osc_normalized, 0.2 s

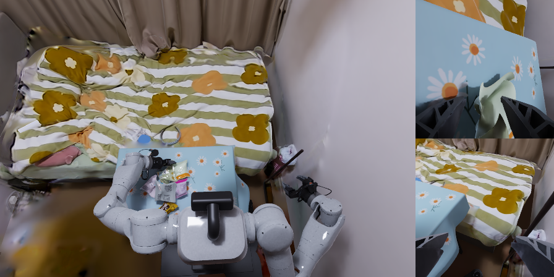R 250 -413 241, 75 31 -58, 37 -93 -2, 79. L 433 202 40, 23 -71 -66, -14 -70 70, 42. Camera -113 29 1383, 47 -3 -88, -3 -100 2

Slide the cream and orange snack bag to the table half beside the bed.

[0.000, 0.000, 0.000, 0.000, 0.000, 0.000, -1.00, 0.002, -0.009, -0.006, 0.000, 0.000, 0.000, -0.06]
